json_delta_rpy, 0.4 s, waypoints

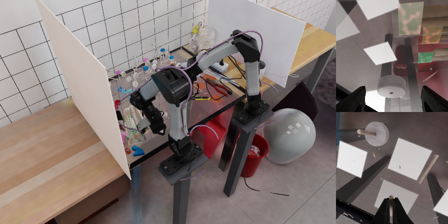R 228 62 66, 4 25 -97, 33 -92 -22, 3. L 202 195 22, -13 -31 -94, 94 -35 -1, 56. Camera -520 706 1072, 55 -42 -73, -61 -79 0

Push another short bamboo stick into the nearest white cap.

{"right": {"position": {"x": -15.1, "y": 30.5, "z": 27.6}, "rotation": {"roll": 10.5, "pitch": -20.2, "yaw": 12.0}, "grip": 0.00}, "left": {"position": {"x": -1.8, "y": -0.2, "z": -3.3}, "rotation": {"roll": 0.0, "pitch": -0.3, "yaw": 0.1}}}
